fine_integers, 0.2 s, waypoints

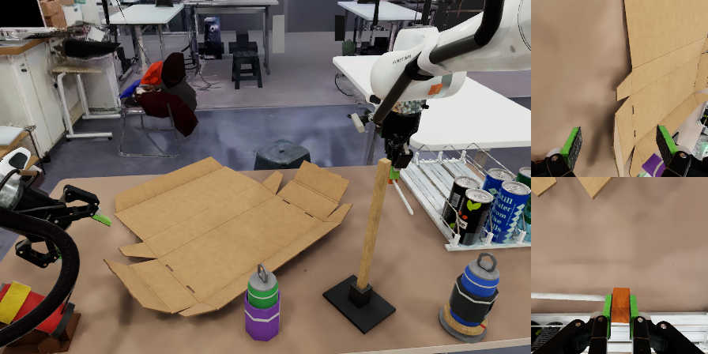R 646 -337 82, -2 0 -100, 100 -6 -2, 22. L 423 333 89, 27 -58 -77, 40 -66 64, 84. Camera -149 53 564, 85 -7 -52, -8 -100 0
64626,-33655,8232,-22824,-21396,256,2239,42309,33349,8931,23743,6266,1565,8440

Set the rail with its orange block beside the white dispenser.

64657,-33463,4860,-22828,-21412,267,2,42253,33277,8968,23756,6283,1579,8400
